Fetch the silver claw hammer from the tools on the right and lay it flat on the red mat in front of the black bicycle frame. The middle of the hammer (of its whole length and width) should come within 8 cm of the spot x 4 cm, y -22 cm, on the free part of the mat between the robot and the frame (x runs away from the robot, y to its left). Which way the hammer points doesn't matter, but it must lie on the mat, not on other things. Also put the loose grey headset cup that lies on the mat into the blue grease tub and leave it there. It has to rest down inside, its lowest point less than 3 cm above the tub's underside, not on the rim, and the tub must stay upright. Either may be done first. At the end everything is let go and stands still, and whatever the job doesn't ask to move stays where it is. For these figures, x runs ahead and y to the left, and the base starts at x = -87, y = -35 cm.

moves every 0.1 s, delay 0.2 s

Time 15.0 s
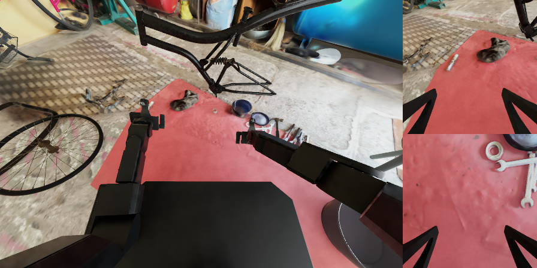C560 R567671339503592539600500491099e601582271 L438627352490551585599516502099e433605233

B519494512
B519494512
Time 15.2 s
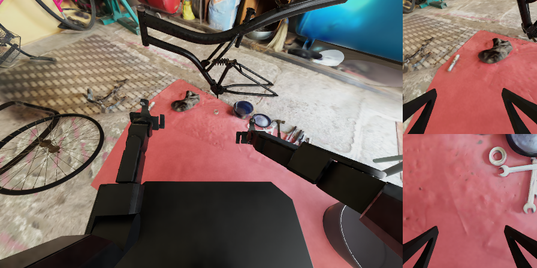C560 R567671339503592539600500491099e601582271 L438627352490551585599516502099e433605233

B520494513
B520494513
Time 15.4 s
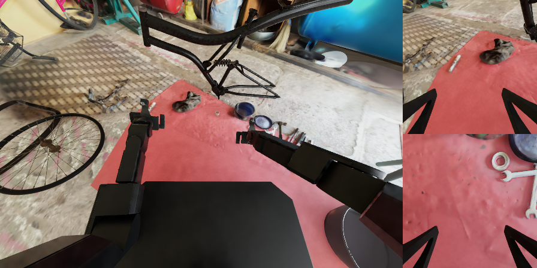C560 R567671339503592539600500491099e601582271 L438627352490551585599516502099e433605233

B520494513
B520494513
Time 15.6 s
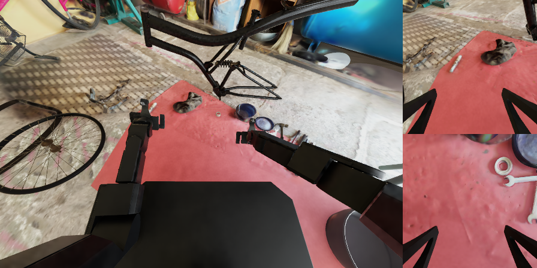C560 R567671339503592539600500491099e601582271 L438627352490551585599516502099e433605233

B520495512
B520495512
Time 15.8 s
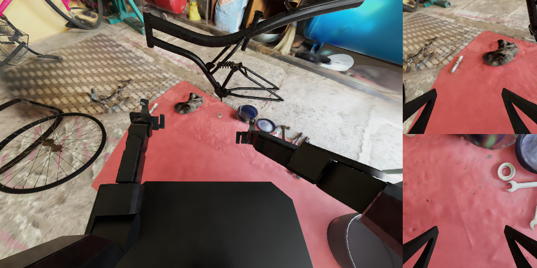C560 R567671339503592539600500491099e601582271 L438627352490551585599516502099e433605233

B520495512
B520495513
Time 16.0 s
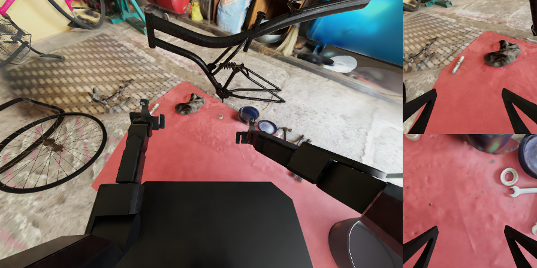C560 R567671339503592539600500491099e601582271 L438627352490551585599516502099e433605233

B520495513
B520496513
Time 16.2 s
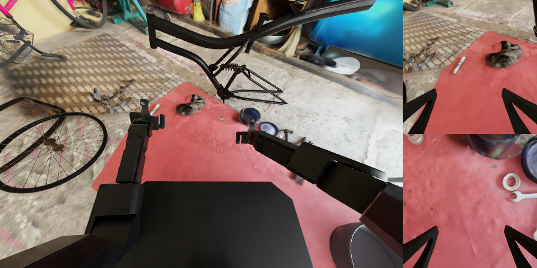C560 R567671339503592539600500491099e601582271 L438627352490551585599516502099e433605233

B520496513
B520496513
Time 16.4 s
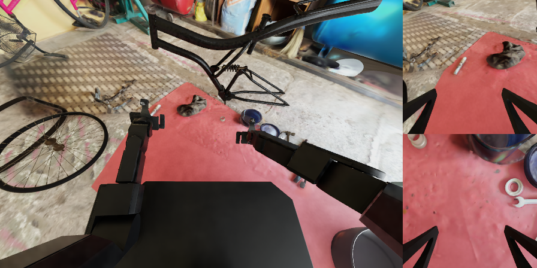C560 R567671339503592539600500491099e601582271 L438627352490551585599516502099e433605233

B520496512
B520496512
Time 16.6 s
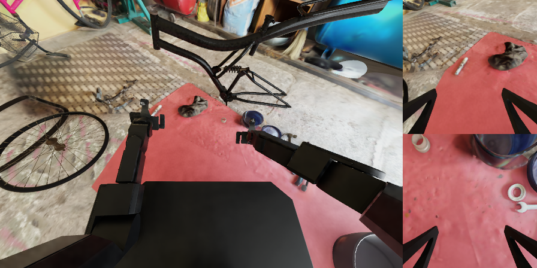C560 R567671339503592539600500491099e601582271 L438627352490551585599516502099e433605233

B520496512
B520496512
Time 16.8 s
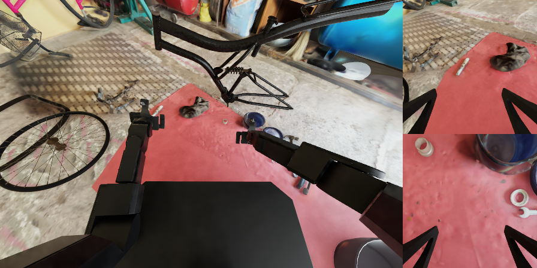C560 R567671339503592539600500491099e601582271 L438627352490551585599516502099e433605233

B521496513
B521496513
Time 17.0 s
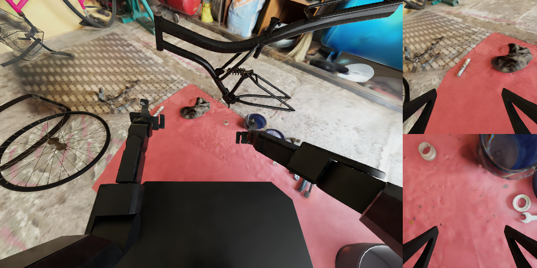C560 R567671339503592539600500491099e601582271 L438627352490551585599516502099e433605233

B521496513
B520496513
